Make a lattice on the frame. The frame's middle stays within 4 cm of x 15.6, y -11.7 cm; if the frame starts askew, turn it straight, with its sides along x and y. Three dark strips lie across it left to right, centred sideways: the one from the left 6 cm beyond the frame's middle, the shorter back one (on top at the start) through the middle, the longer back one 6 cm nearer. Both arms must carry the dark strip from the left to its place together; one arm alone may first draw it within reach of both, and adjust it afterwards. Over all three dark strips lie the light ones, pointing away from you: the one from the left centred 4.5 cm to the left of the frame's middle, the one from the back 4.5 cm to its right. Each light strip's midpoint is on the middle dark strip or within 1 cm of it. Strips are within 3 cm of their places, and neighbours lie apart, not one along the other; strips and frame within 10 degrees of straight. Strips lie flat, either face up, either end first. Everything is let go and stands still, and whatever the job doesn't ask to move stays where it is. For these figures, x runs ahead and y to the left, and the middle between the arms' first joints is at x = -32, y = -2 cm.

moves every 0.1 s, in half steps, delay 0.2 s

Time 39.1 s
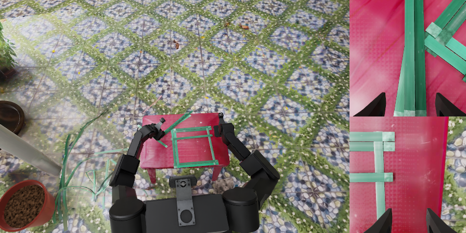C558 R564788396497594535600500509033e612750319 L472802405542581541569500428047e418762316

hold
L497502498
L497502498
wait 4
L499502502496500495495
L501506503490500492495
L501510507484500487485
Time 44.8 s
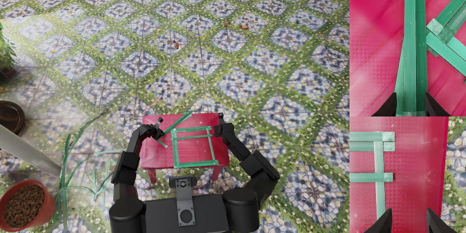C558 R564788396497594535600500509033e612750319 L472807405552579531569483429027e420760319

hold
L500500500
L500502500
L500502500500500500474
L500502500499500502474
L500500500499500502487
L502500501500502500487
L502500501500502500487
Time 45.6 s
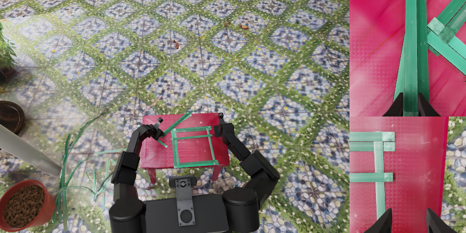C558 R564788396497594535600500509033e612750319 L472807405552579531569483429014e420760319

L499492502
L500484500
L500466500506500506490
L503448502515500511490
L517442486518502512490
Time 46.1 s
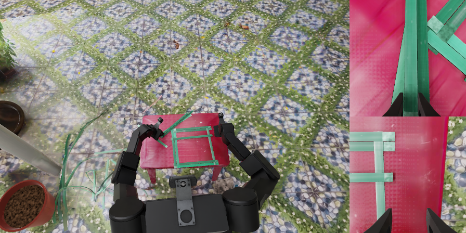C558 R564788396497594535600500509033e612750319 L472807405551580530569483429014e420761318

L521448471518504512490
L524464465516504509490
L521474471513504505490
L511484484508502502490
L503492490
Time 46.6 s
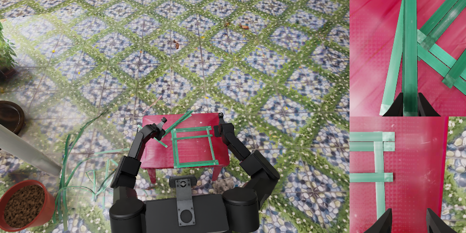C558 R564788396497594535600500509033e612750319 L477797401543581540570499429014e419764314

L497496496
L497498496
L496500495
L496500495
L497500496
hold
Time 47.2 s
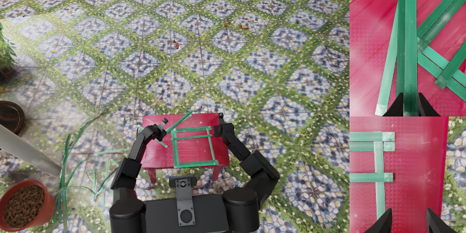C558 R564788396497594535600500509033e612750319 L477796400543580541570499428014e419765312

hold
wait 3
L512502486499512502490
L523502476499524502490
L544502458500542500490
L558498450501556498490
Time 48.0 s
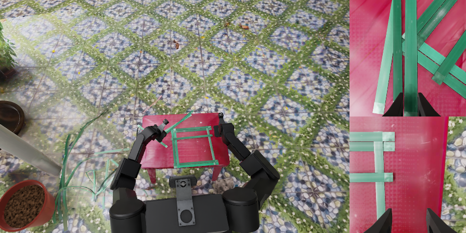C558 R564788396497594535600500509033e612750319 L479796398544581539565500424014e419765313

L562498450503560499490
L558492457502558501490
L548500467500546500490
L541508479500536500490
L526518494500518500490
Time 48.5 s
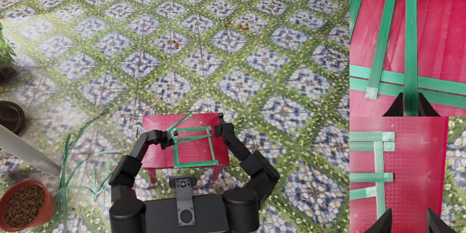C558 R564788396497594535600500509033e612750319 L493799381558581510517500401014e418761317

L514522508
L506522510
L506526506
L510518506
L511514501
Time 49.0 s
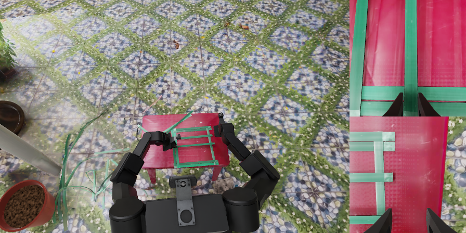C558 R564788396497594535600500509033e612750319 L495805380558581506509502400014e421760320

L510506503
L511502501
L511500501
L511498501
L511498501498500499515
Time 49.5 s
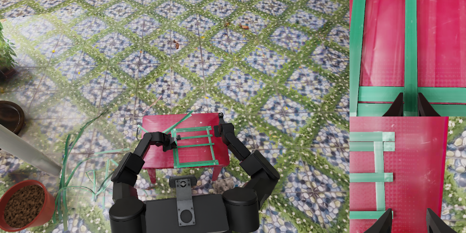C558 R564788396497594535600500509033e612750319 L495807380558581506509501400014e421760320

L508498502498500499515
L503498502501500498514
hold
L499496502
L498498503
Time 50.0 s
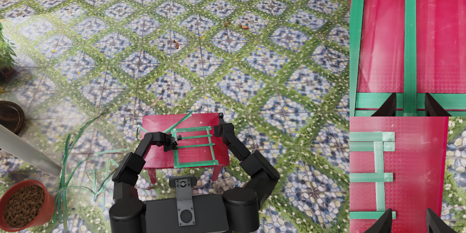C558 R564788396497594535600500509033e612750319 L497807380559581506509500400027e422760320

hold
L499488502
L498478499
L498462508501496498500
L490456517503490499500
L455466564503458499505
L424476604504428497505
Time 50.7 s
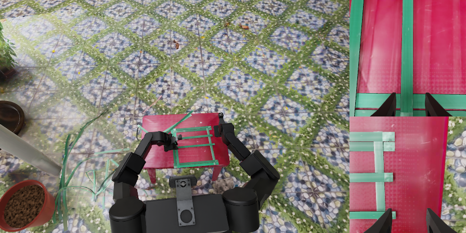C558 R564788396497594535600500509033e612750319 L497804380557582505511499401027e422761320

L405492612503420499507
L411506602499422497505
L448516560497450496500
L479520525497476496500
L500518504499492497500
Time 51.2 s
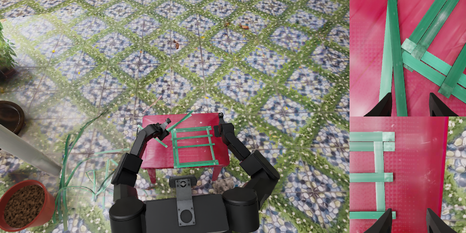C558 R564788396497594535600500509033e612750319 L479800404544581539564502423035e421762318

L501518498
L497514496
L497512496
L499508497
L499510497
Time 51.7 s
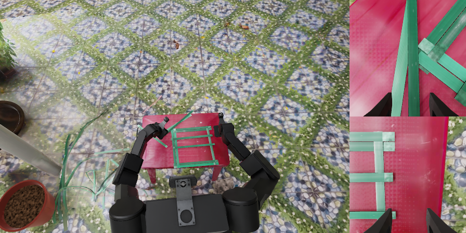C558 R564788396497594535600500509033e612750319 L478802407542581542569502427035e422762318

L499508497
L500508496
L501506498
L501504498
hold
hold
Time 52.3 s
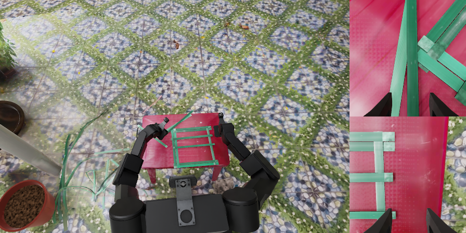C558 R564788396497594535600500509033e612750319 L478803406542581541569501428035e422763317

hold
L502506501
L502512501
L504522500
L505528498
L505528496
L506524494
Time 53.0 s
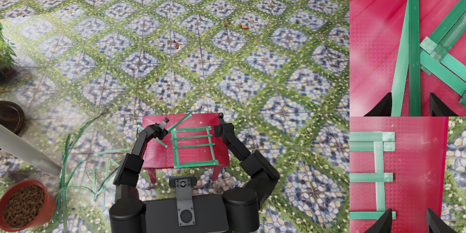C558 R564788396497594535600500509033e612750319 L478805407543580543570501428035e423763317

L506516494
L505510496
L504506497
L502506497
L504504497
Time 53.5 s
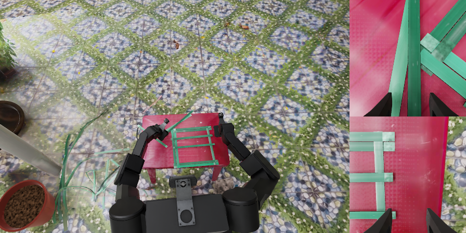C558 R564788396497594535600500509033e612750319 L478808407543580542570500429035e424763318

L504504497
hold
hold
hold
hold
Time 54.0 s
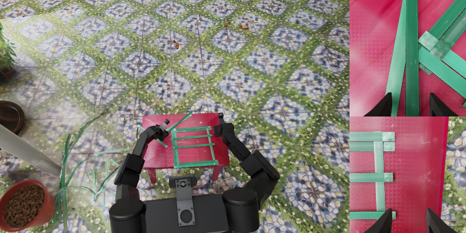C558 R564788396497594535600500509033e612750319 L479808407542581541570500428035e424763318

L500498500500498500465
L500498500500498500465
L502496501500500500479
L503498499500500500487
L502498501500500500487
L500498500500500500487
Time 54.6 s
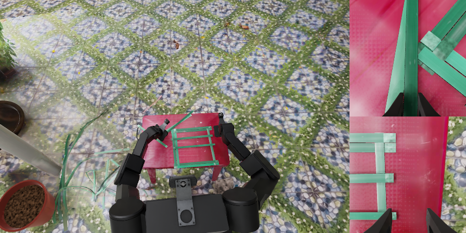C558 R564788396497594535600500509033e612750319 L479808407542580542570500428014e424763318

L497490501
L500480500
L500462500
L500448500
L503442490
L507444479
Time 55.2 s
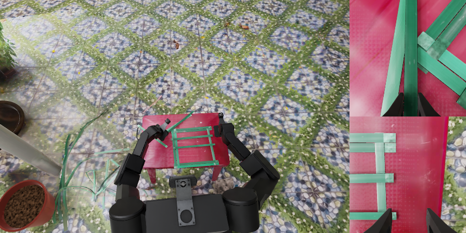C558 R564788396497594535600500509033e612750319 L480804405541582540569500428014e424764317

L508462470
L505480471
L495492484
L491494495
L487496502
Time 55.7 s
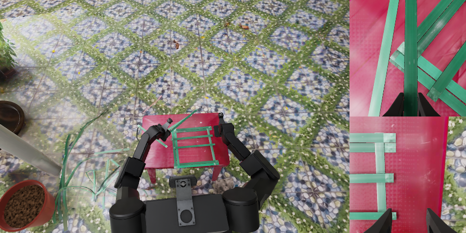C558 R564788396497594535600500509033e612750319 L484797400542581541569501428014e424766314

L486496501
L486496501
L487496502
L490500501
L496500500
hold
